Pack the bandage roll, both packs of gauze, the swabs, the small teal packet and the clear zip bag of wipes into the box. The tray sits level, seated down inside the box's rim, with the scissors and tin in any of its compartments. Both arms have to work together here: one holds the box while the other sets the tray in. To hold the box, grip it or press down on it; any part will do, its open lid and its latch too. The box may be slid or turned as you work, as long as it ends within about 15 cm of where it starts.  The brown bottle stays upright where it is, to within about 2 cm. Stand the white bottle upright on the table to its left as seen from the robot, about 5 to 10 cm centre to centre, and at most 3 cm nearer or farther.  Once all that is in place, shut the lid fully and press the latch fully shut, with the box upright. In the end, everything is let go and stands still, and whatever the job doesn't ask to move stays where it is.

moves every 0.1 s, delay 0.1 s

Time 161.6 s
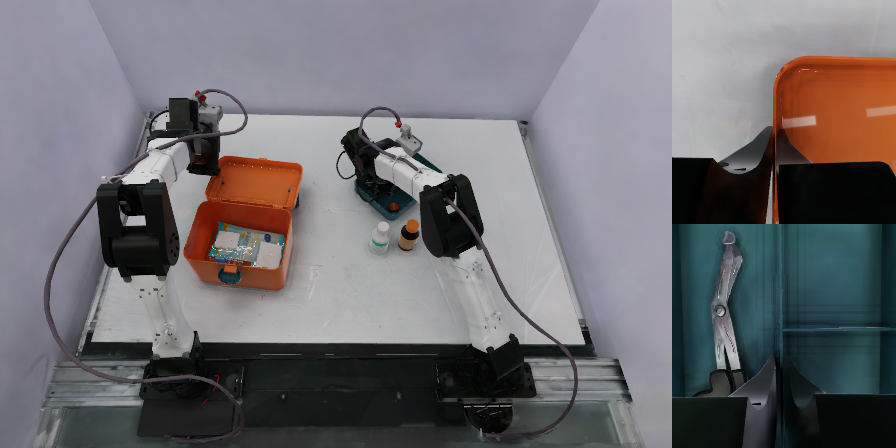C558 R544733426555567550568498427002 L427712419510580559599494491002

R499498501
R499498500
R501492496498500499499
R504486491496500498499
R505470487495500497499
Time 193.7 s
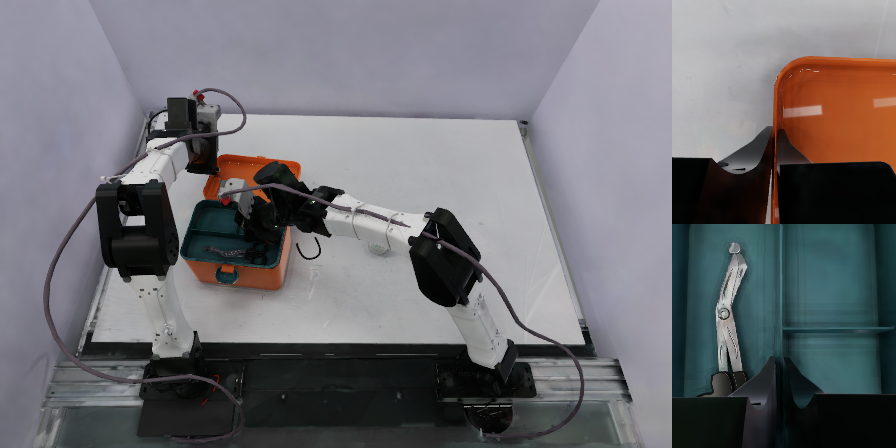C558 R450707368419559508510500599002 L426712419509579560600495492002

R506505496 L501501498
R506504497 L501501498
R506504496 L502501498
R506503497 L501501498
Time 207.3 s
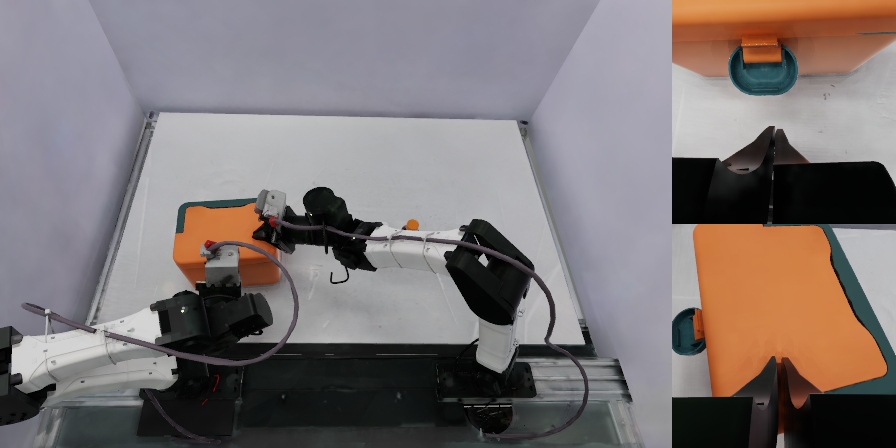C558 R458694363405524518514484598000 L447711334490559580600505509000

R507528495494500491500 L495515524506493495500
R507528495494500491500 L498503527506495496500
R507528495494500491500 L501498523504500499500
R507528495494500491500 L505498514502503501500
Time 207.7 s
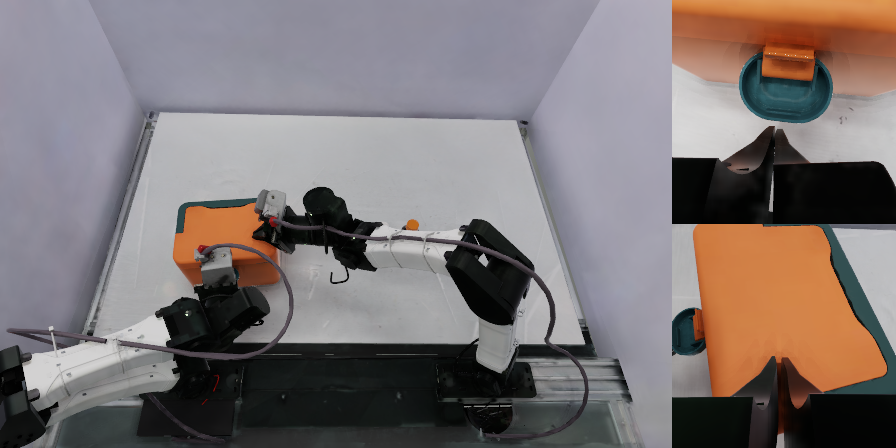C558 R458694363405524518514484598000 L444717340485555582598499519000

R507528495494500491500 L503499508500503502500
R507528495494500491500 L501495503
R507528495494500491500 L499489502
R507528495494500491500 L499482502
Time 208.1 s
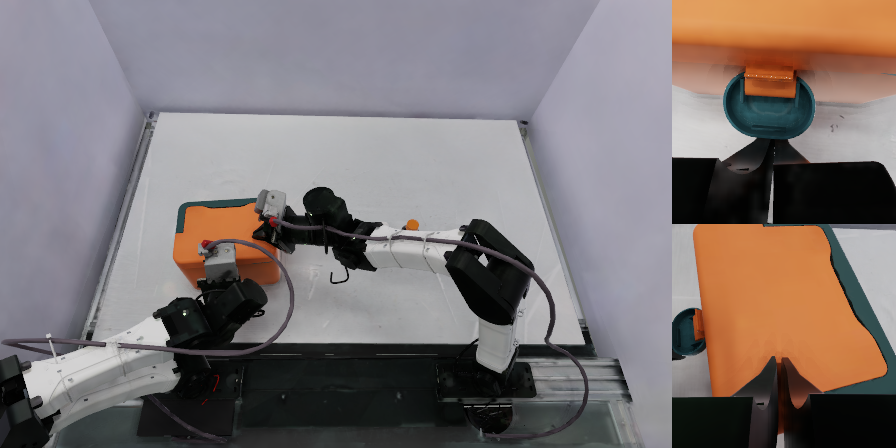C558 R458694363405524518514484598000 L446717342488555583599499515000

R507528495494500491500 L499475502
R507528495494500491500 L498471501
R507528495494500491500 L498469501
R507528495494500491500 L497472503
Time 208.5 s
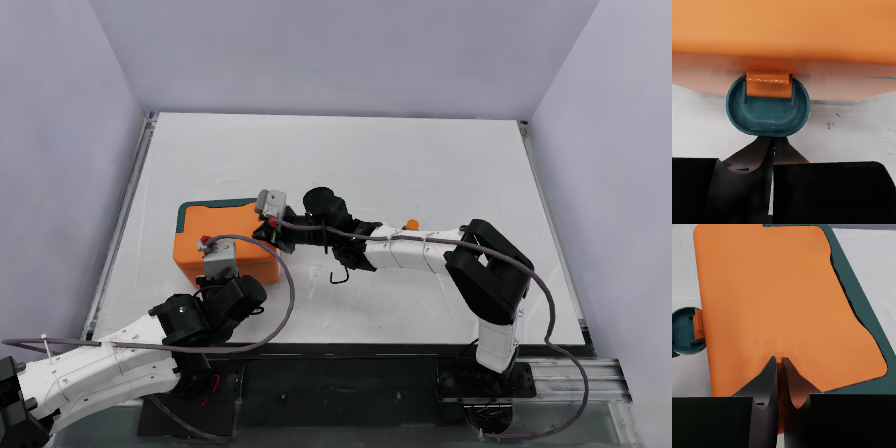C558 R458694363405524518515484598000 L446712342488556582599499514000

R507528494494500491500 L495475504502497501500
R507528494494500491500 L495478507502497501500
R507528494494500491500 L495481508501498502500
R507528494494500491500 L494483509501498503500
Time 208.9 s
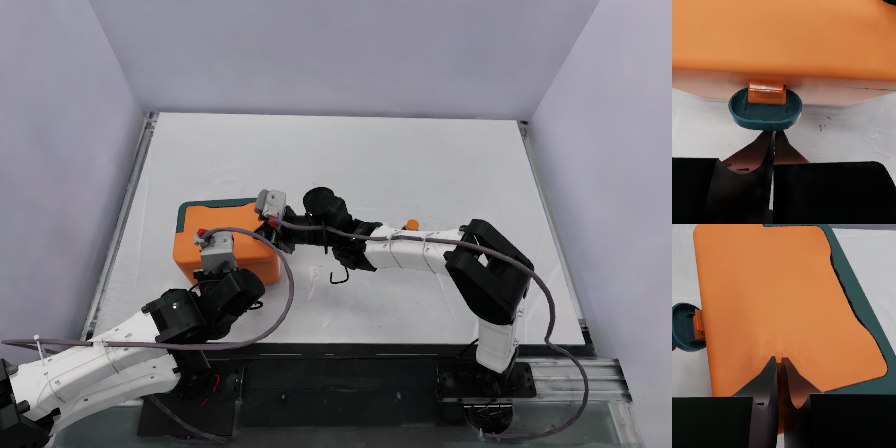C558 R458694363405524518515484598000 L446707342489555583599498515000

R507528494494500491500 L496484510
R507528494494499491500 L498486511
R507528494494499491500 L499487513
R508528494494499491500 L500488513
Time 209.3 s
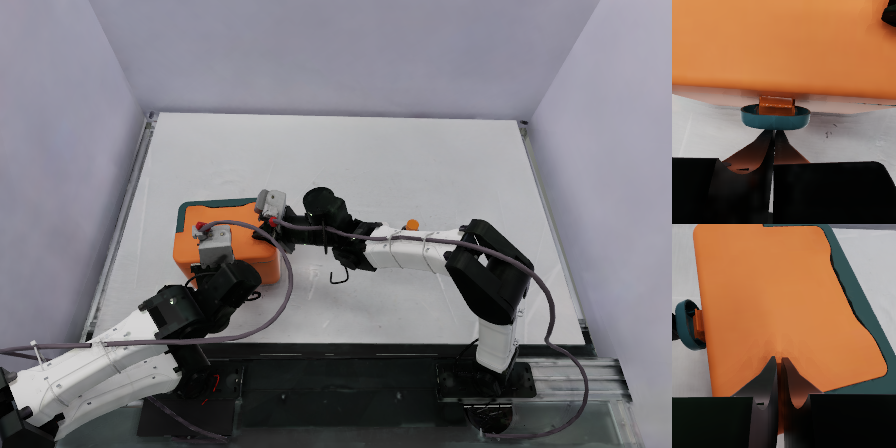C558 R458694363405524519515484598000 L445705344486555582599501516000

R508528495494500491500 L501488512
R508528495494500491500 L503488510
R508528495494500491500 L503488509503499498500
R508529494494500491500 L503488508503498497500
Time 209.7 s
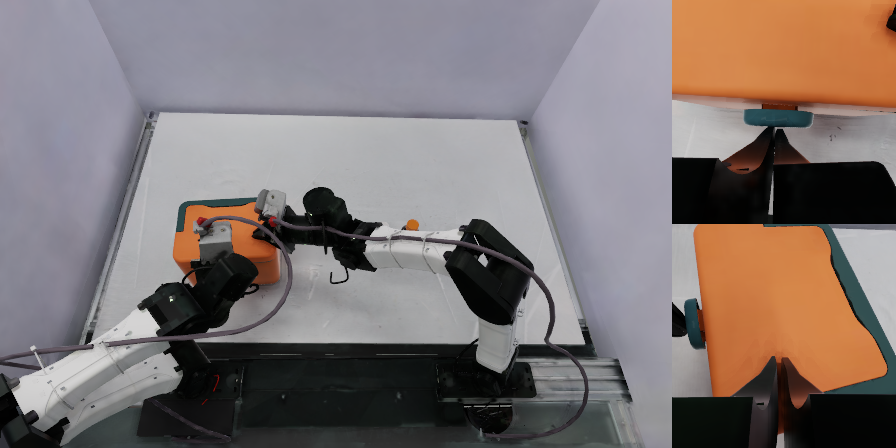C558 R458694363405524519515484597000 L444706345486557581599503515000

R508528494494500491500 L503487508504498497500
R508528494494499491500 L503487508504498497500
R508528494494499491500 L503487508504498497500
R507526494494499491500 L502488507504498497500
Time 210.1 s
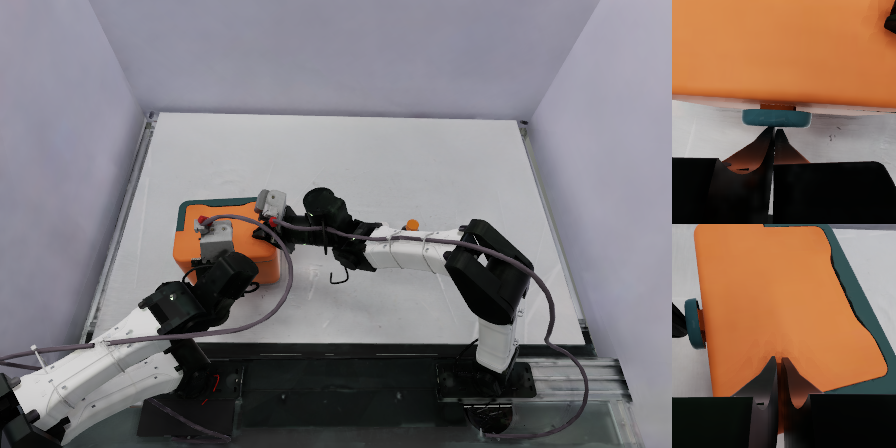C558 R458694363405523519516483597000 L444705346486557581599503514000

R507527494494499491500 L502491506504498497500
R507527494494499491500 L501494504503499498500
R507527493494499491500 L500497502
R507527493494499491500 L500497502
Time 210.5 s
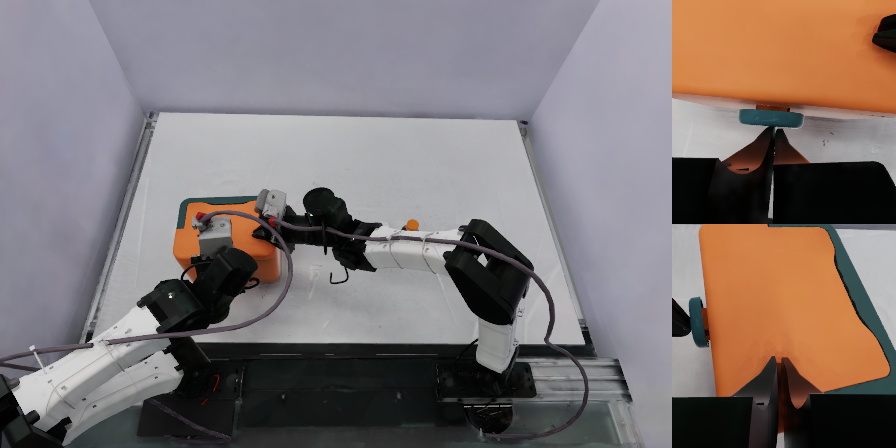C558 R458694364405523520516483597000 L445703347487556582599500515000

R507527493494499491500 L499498501
R507526493494498491500
R507527493494498491500
R507527493494498491500
R509530492492498490500 L488498484501493503500
R510534490491498488500 L478497468501488505500
R512521489490498487500 L481486462500491505540
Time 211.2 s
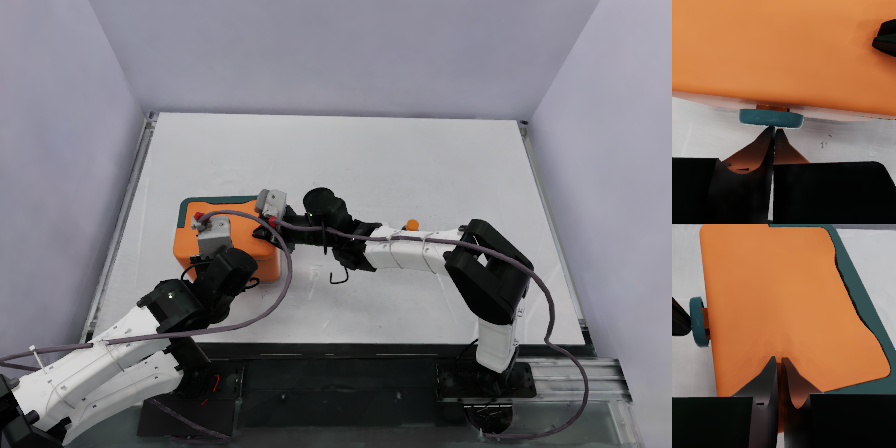C558 R458694364405523520516483597000 L445702347486554583598498517000

R513507487490497485500 L482483460496496507540
R522488487491496487540 L483482470494498508540
R532471488493495490540 L486485478493500510533
R546466491496495495540 L485496484494500511529
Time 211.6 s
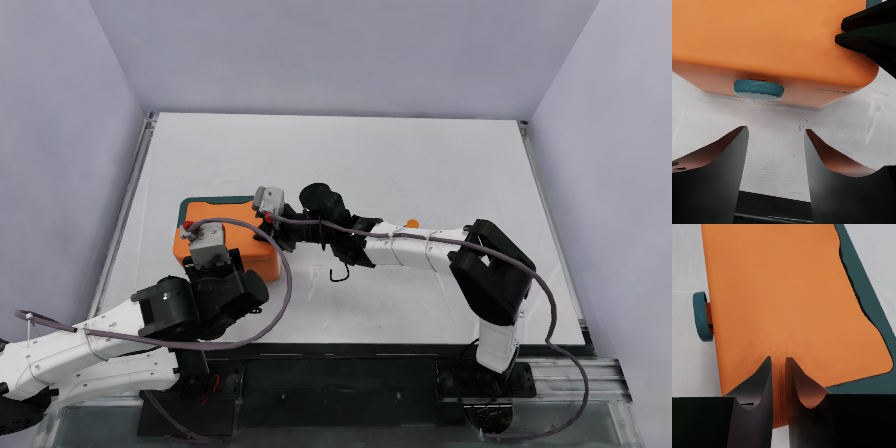C558 R461694362407533517514488598037 L450690339490551585598490517053

R554463496499495500533 L485504488494501511517
R551460505504498505529 L483510489494501512500
R541452509508499508517 L482512491494501512500
R520450507510498510500 L483512490494501512500
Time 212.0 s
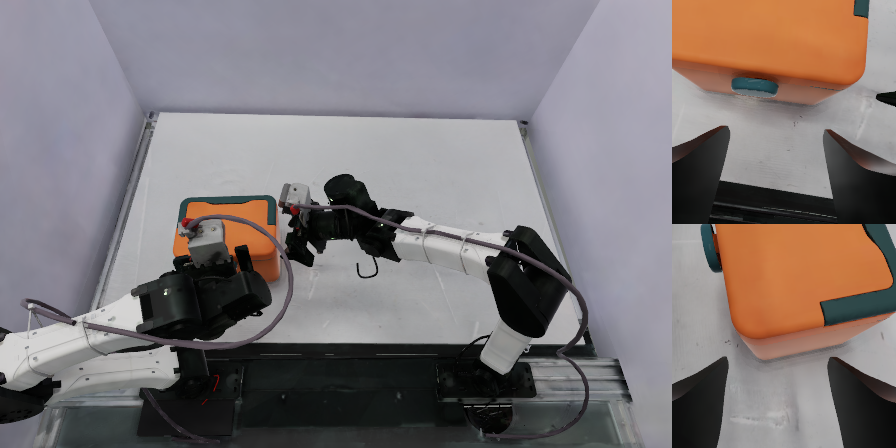C558 R476695362411542515515496599069 L450688338491551585598489517070

R507453504511497510500 L483511491494501511500
R500459501510496509500 L484511490494502511500
R499462501510496509500 L483511491494501512500
R498460502510496509500 L484511490495501511500
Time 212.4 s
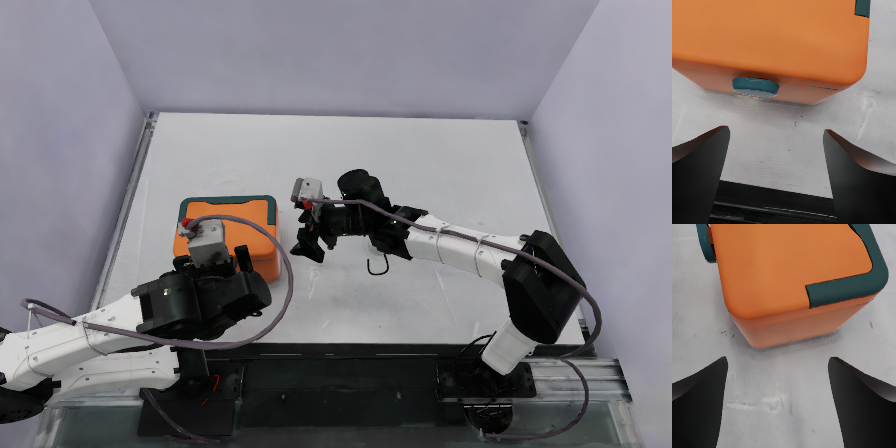C558 R480693362410541516516496599070 L450688338490552585598490517070

R498459503510496509500 L485510492495501510500
R498460504510497509500 L488509493496501508500
R497467505508498508500 L490508495497500506500
R496477505506499506500 L493507496497500505500
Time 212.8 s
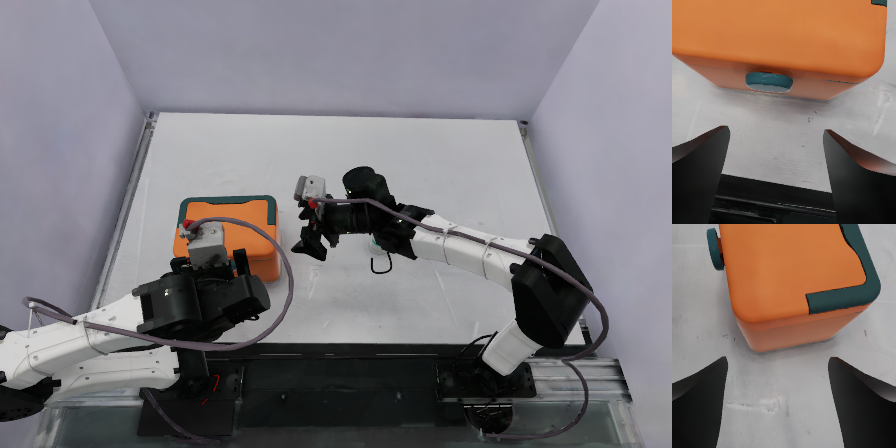C558 R480687362408536515513491599070 L447690337487553584599497517070

R495486505504500504500 L496506497498500503500
R496493504 L499504498
R498497503 L501503499
R499500502 L502501500
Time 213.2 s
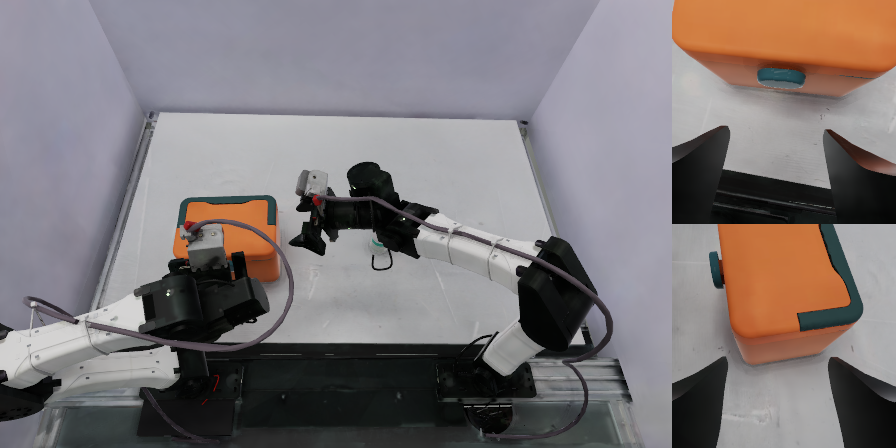C558 R479683363407532516513488599070 L445691336485554583599501517070

R500502501
R500503501
R500503501
R500503501
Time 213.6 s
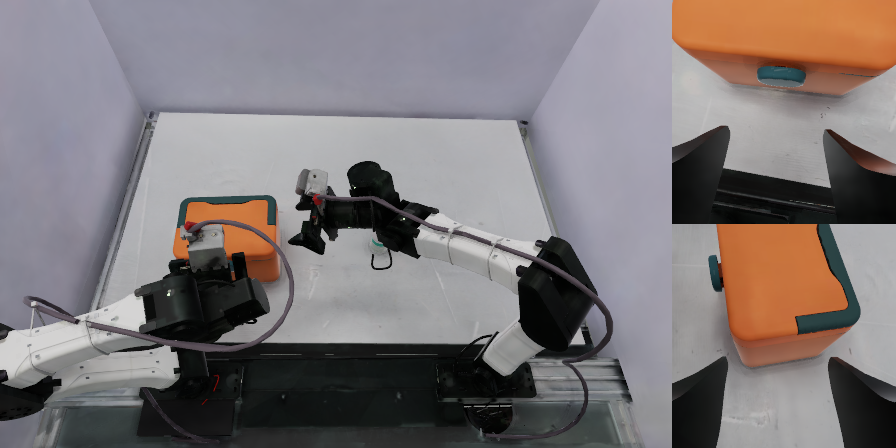C558 R479682363406531516513488598070 L446691336485554583599501517070

R500503501
R500503501
R500503501
R500503500
R500503500
R500504499
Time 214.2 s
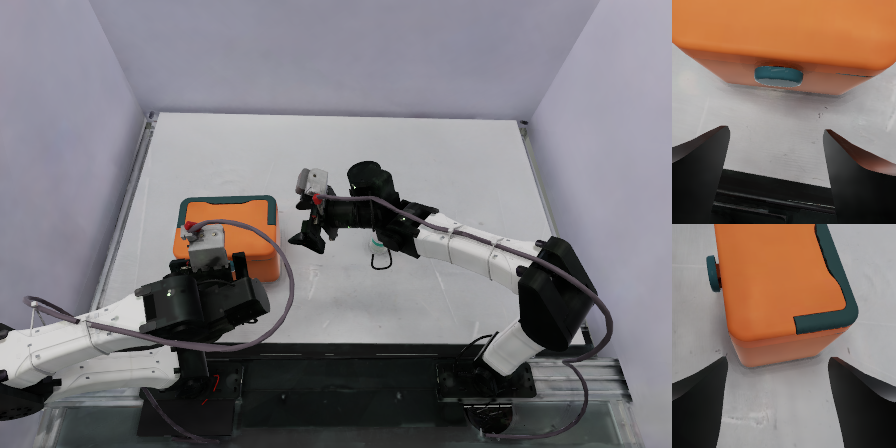C558 R479682363407531517513488598070 L446691336486554583599500517070

R500503499
R500503499
R500503499
R500503499
R500503499
R500503499
R500502500
R500502500
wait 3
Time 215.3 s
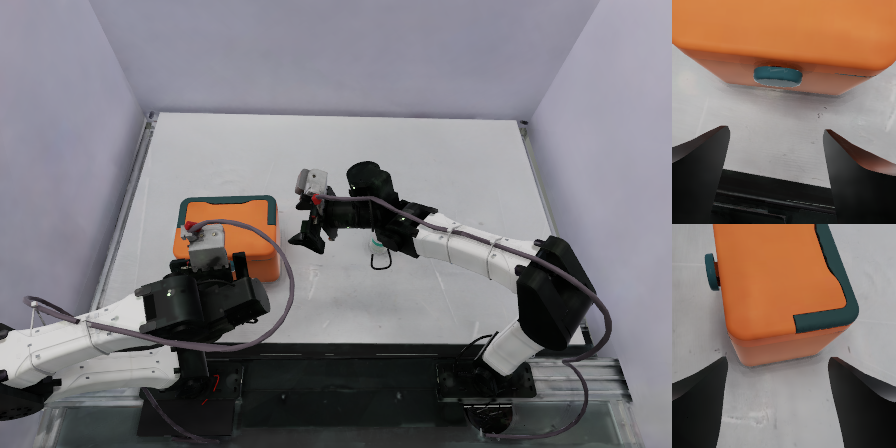C558 R479683363407532517514488598070 L446691336486554583599500517070

hold
hold
hold
hold
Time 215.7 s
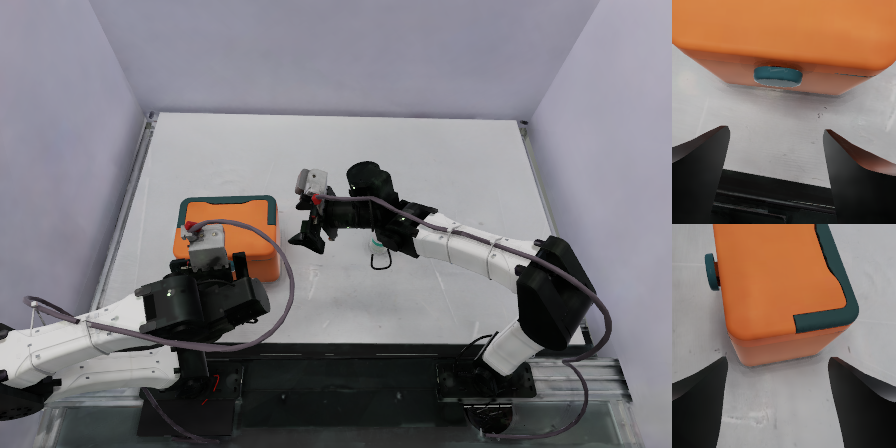C558 R479683363407532517514488598070 L446691336486554583599500517070

done
